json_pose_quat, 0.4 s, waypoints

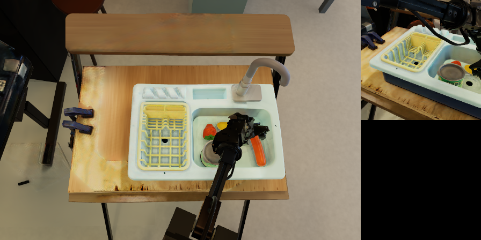R 361 -213 37, 13 -46 -88, -23 85 -47, 36. Camera 145 3 766, 34 -3 -94, 0 -100 4
{"arm": {"position": [0.361, -0.213, 0.037], "rotation": [0.034, -0.130, 0.961, -0.242], "gripper": 0.036}}

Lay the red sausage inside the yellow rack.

{"arm": {"position": [0.365, -0.221, 0.017], "rotation": [0.029, -0.127, 0.963, -0.238]}}
